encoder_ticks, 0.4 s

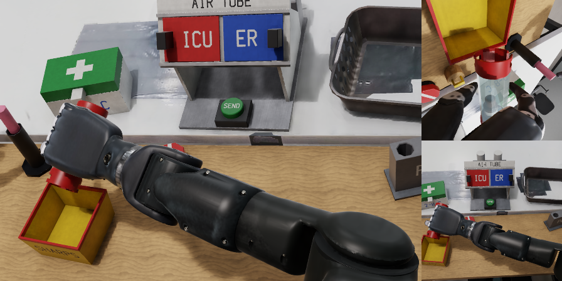R joints -57 -2 66 23 -68 2 -2, 444 222 84, 51 46 -73, 0 84 54, 41, tips 8 88 167, 8 148 177, -5 102 119, -25 104 120, -43 106 119. L joints -24 51 -12 35 -29 -13 -30, 489 380 112, 30 -92 -24, 95 31 0, 35, tips -17 86 165, -18 145 177, -2 100 118, 18 103 120, 36 106 119. Camera 18 -210 693, 58 31 -76, 22 -95 -22
1397,2028,2797,2311,1277,2068,2022,41,8,88,167,8,148,177,-5,102,119,-25,104,120,-43,106,119,1777,2624,1911,2441,1719,1901,1708,35,-17,86,165,-18,145,177,-2,100,118,18,103,120,36,106,119

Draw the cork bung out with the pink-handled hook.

1398,2020,2872,2244,1112,2166,2055,0,8,88,167,8,148,177,-5,102,119,-25,104,120,-43,106,119,1777,2624,1911,2441,1719,1901,1708,41,-17,87,165,-18,144,177,-2,100,118,18,103,120,36,106,119
